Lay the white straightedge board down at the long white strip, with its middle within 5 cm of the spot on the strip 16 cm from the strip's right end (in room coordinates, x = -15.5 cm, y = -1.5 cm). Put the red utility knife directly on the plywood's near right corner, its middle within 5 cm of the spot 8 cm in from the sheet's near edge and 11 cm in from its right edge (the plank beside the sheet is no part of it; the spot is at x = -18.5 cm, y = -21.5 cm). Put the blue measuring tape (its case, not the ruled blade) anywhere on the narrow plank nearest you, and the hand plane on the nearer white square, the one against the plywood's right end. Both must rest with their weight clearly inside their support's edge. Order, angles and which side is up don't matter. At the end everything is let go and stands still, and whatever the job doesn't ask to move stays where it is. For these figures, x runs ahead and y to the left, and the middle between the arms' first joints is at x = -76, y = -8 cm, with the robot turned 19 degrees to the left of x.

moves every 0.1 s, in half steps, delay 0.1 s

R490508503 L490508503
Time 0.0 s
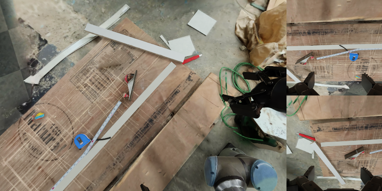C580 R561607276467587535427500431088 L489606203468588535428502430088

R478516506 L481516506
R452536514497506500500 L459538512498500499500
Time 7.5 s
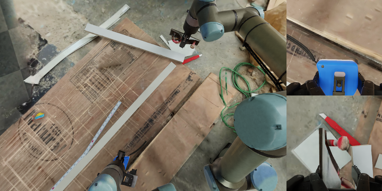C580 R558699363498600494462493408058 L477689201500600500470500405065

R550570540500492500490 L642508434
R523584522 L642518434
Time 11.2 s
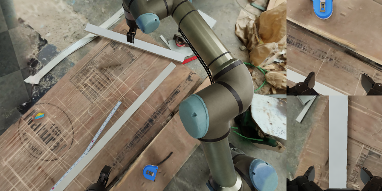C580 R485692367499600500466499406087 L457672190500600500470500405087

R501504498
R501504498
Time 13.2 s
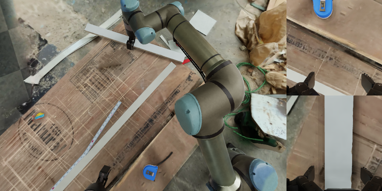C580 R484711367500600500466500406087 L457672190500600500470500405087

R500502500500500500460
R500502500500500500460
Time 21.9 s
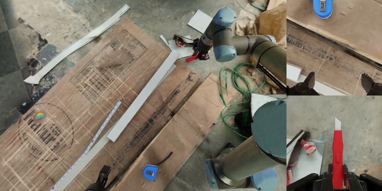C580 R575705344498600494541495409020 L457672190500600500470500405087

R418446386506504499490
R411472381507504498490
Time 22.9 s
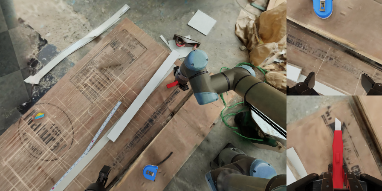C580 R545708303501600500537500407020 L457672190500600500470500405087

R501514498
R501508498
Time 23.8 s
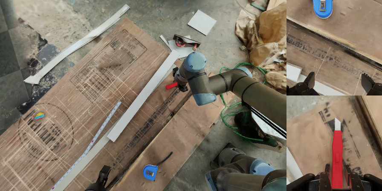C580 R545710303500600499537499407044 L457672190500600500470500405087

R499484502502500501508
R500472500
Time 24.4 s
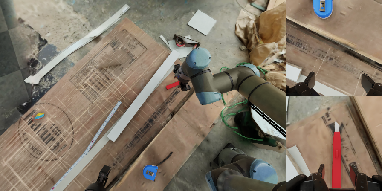C580 R545697303500600500537500407052 L457672190500600500470500405087

R570382477
R586396469
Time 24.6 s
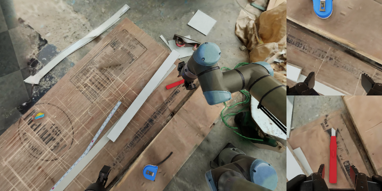C580 R551685301500600500537500407052 L457672190500600500470500405087

R592422467
R583440469
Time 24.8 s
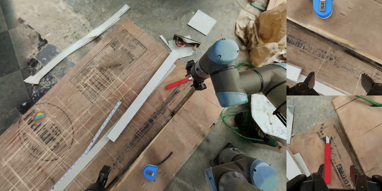C580 R560677298500600500537500407052 L457672190500600500470500405087

R558464479
R540476483
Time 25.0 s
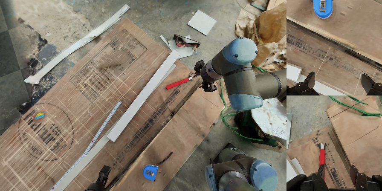C580 R566673296500600500537500407052 L457672190500600500470500405087

R517490490
R508496496
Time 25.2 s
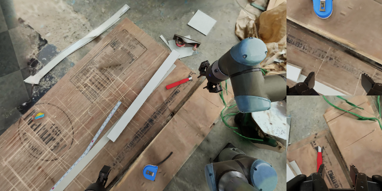C580 R568672295500600500537500407052 L457672190500600500470500405087

hold
hold
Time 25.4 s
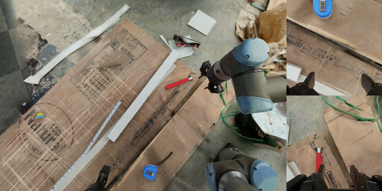C580 R568672295500600500537500407052 L457672190500600500470500405087

hold
hold
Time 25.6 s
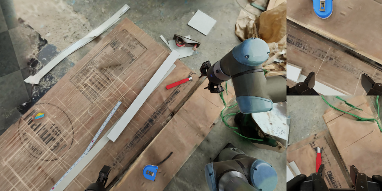C580 R568672295500600500537500407052 L457672190500600500470500405087

hold
hold
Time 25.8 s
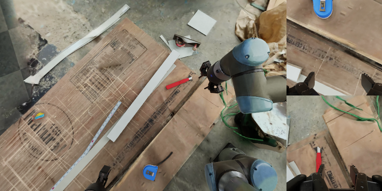C580 R568672295500600500537500407052 L457672190500600500470500405087

hold
hold
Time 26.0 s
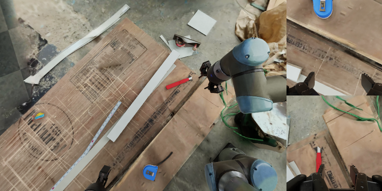C580 R568672295500600500537500407052 L457672190500600500470500405087

hold
hold
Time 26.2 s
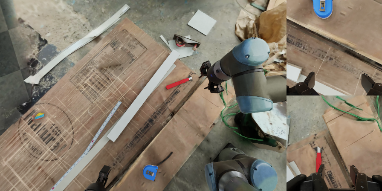C580 R568672295500600500537500407052 L457672190500600500470500405087

hold
hold
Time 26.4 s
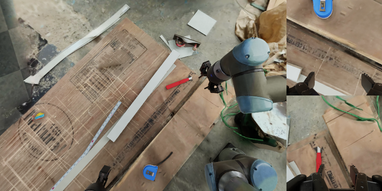C580 R568672295500600500537500407052 L457672190500600500470500405087

done
